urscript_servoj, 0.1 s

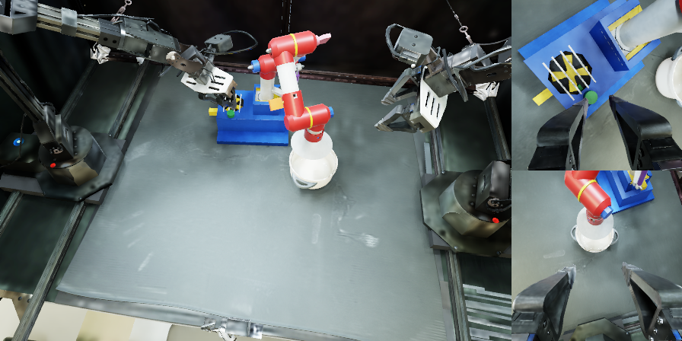R joints -15 -47 40 1 57 0, 58 -222 266, 15 60 -78, 97 -24 1, 56. L joints 27 -3 35 1 27 -40, 183 114 107, 22 -45 -87, -44 -84 32, 25. Camera -426 -59 777, 53 9 -84, 15 -99 -2
servoj([-0.2615, -0.8220, 0.7002, 0.0121, 0.9979, -0.0035]) # right
rq_move(25) # right
servoj([0.4763, -0.0481, 0.6176, 0.0136, 0.4756, -0.6930]) # left
rq_move(152) # left

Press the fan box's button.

rq_move(20) # right
servoj([0.4824, -0.0492, 0.6112, 0.0115, 0.4811, -0.6931]) # left
rq_move(151) # left
